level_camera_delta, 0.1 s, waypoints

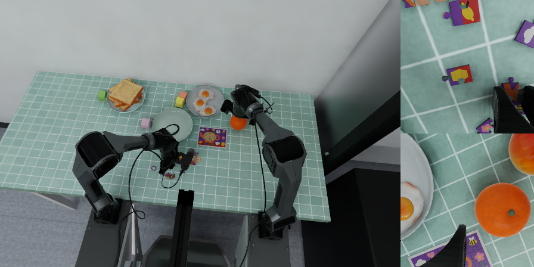R 180 878 543, 12 97 22, 88 0 -48, 99. L -104 966 361, 0 100 0, -37 0 -93, 20. Camera 979, 2 89 46, 100 -2 0

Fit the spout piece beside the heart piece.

R501500500500501501501 L500481500500500501498
